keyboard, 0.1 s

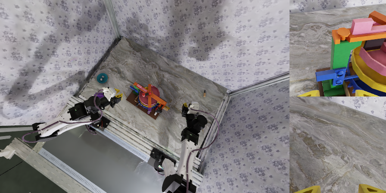R 304 760 119, 12 46 88, 99 -8 -9, 28. L -159 681 179, 72 38 59, 66 -10 -74, 26. Camera 942, 0 97 23, 100 0 0

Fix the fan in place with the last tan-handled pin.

R> d7 f5 w1 L> a6 w1 k1 q1 j1 x1
